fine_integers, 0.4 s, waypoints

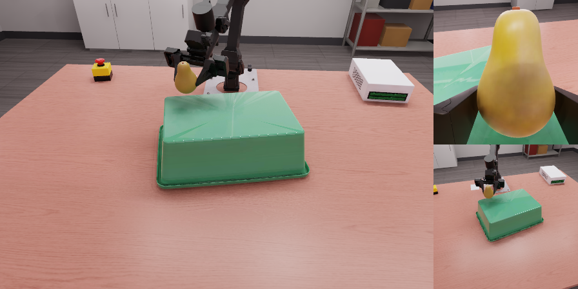R 370 -118 197, 87 -27 -41, -28 -96 3, 56. Camera 1130 12 545, -80 -5 -59, -6 100 0
37020,-11780,19704,24755,-3259,15921,5633

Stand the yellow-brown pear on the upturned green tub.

41363,-6458,18491,24189,-1748,18353,4215
